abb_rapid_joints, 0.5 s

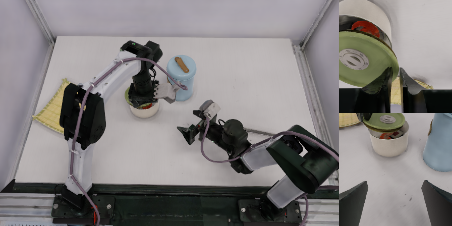R joints 39 91 17 69 -10 -1, 281 -37 108, 65 76 -9, 76 -65 0, 78. L joints -28 119 106 -79 9 69, 340 136 113, -9 -11 -99, -99 11 8, 8. Camera -175 13 945, 50 2 -87, 2 -100 0
T_ROB_R: MoveAbsJ [39.3,91.5,17.1,68.5,-10.2,-0.6], vmax, fine, tool0;
T_ROB_R: g_MoveTo 78.5;
T_ROB_L: MoveAbsJ [-28.1,119.0,106.1,-79.0,8.5,68.7], vmax, fine, tool0;
T_ROB_L: g_MoveTo 8.3;

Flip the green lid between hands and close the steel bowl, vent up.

T_ROB_R: MoveAbsJ [39.3,91.4,17.1,68.5,-10.2,-0.6], vmax, fine, tool0;
T_ROB_L: MoveAbsJ [-28.1,121.6,107.2,-78.9,10.1,68.1], vmax, fine, tool0;
T_ROB_L: g_MoveTo 1.4;
